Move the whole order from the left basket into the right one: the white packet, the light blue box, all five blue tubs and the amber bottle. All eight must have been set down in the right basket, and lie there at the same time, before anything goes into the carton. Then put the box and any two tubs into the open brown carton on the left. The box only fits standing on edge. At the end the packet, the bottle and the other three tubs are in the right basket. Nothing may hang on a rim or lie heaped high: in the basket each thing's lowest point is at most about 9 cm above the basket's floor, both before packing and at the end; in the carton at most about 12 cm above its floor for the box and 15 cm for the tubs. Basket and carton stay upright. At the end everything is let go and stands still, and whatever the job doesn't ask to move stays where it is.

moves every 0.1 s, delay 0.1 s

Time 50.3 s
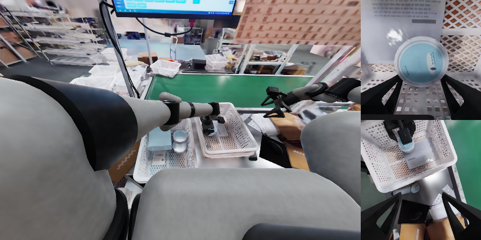C547 R620593359460588526531486594089e624523260 L550644363512599509507508401082e491552309

L499499500500500500508
L499499500500500500507
hold
hold
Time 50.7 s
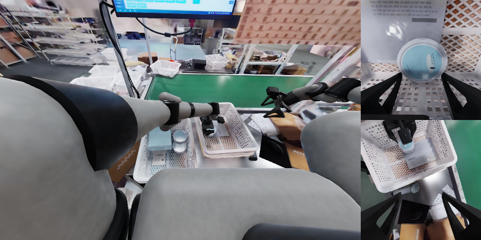C547 R620593359460588526531486594089e624523260 L550644363511599509507508401088e490551309

hold
L498490499
L496482498
L493470501
L491463502
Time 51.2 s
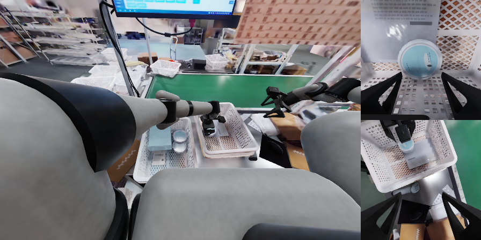C547 R620593359460588526531486594089e624523260 L550638362513599508507507400088e487548310

L491451503
L491443502
L487444500503500501500
L482452496506500502500
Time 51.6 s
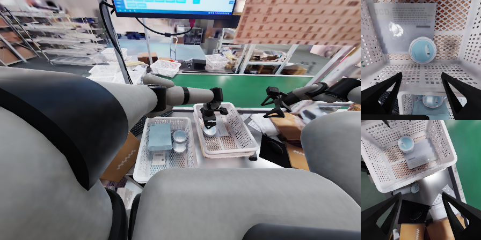C547 R620593359460588526531486594089e624523260 L547618362512599510506509401088e478538311

L471467491513500503500
L463478487518500503500
L454491480521500504500
L448501477522499505500
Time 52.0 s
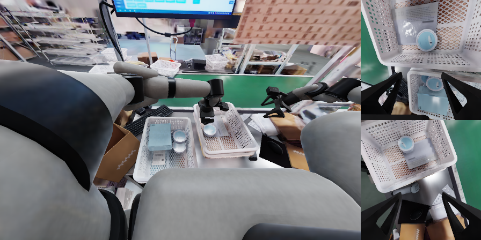C547 R620593359460588526531486594089e624523260 L535606357509593536503536407088e463536308

L447508472522499505500
L449506473523499504500
L449507472524499505500
L447508471524499505500
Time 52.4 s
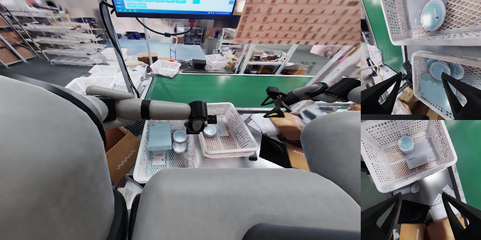C547 R620593359460588526531486594089e624523260 L515606347503574568500568426088e443549298

L446518465520496505500
L444525462517492504500
L451533461512488503500
L456540461507486502500
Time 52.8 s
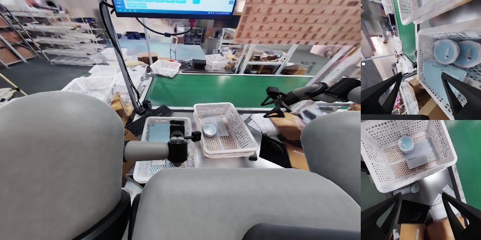C547 R620592359460588526531486594089e624523260 L494613335493550586501587450088e430568277

R500498501 L468536466502487500500
L475534471499488500500
L487524479498492499500
L492516486499494499500
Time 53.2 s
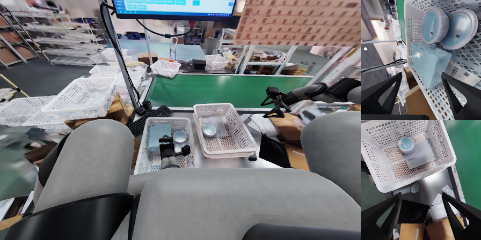C546 R616592358461588527532486594089e619523258 L479626324479547586508588453088e423581259

L496508492499497499500
L499503497
hold
hold
